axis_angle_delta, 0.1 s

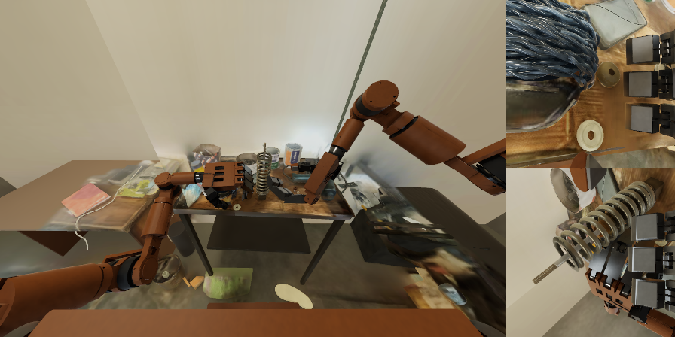R 533 -139 205, 83 55 1, 55 -83 0, 59, tips -133 -50 134, -160 -116 132, -137 -145 130, -114 -171 117. L 515 85 55, 13 7 -99, 76 -65 6, 53, tips -133 58 130, -147 118 128, -123 146 128, -97 169 116. Base. Head 0 36. Camera 82 1 547, 81 0 -59, 0 -100 0

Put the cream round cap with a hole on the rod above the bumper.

right position: 0.0 0.0 0.0; gripper: 5.9; thumb: 0.0 0.0 0.0; index: 0.0 0.0 0.0; middle: 0.0 0.0 0.0; ring: 0.0 0.0 0.0
left position: 0.2 -0.5 -0.6; rotation: -0.32 -0.35 0.88 1.0; gripper: 5.2; thumb: 0.0 0.0 0.0; index: 0.0 0.0 0.0; middle: 0.1 -0.1 0.0; ring: 0.0 0.0 0.0
base: 0.0 0.0 0.0
head: 0.0 -0.1
